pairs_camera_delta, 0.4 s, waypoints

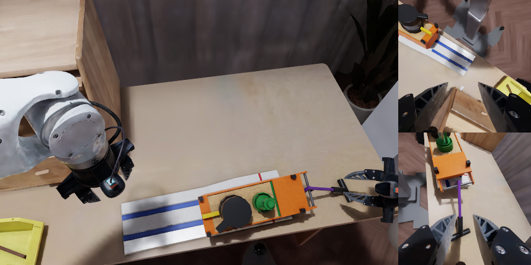R 387 136 752, -57 8 82, 9 -98 16, 33. L -184 109 603, 0 54 84, -74 57 -37, 59. Camera 817, 0 -55 -84

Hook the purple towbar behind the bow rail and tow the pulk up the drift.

R: position x=+0 y=-16 z=-20 rotation rx=+0.8 ry=-0.1 rz=+0.2 grip=+1 | L: position x=+0 y=+0 z=+0 grip=+1
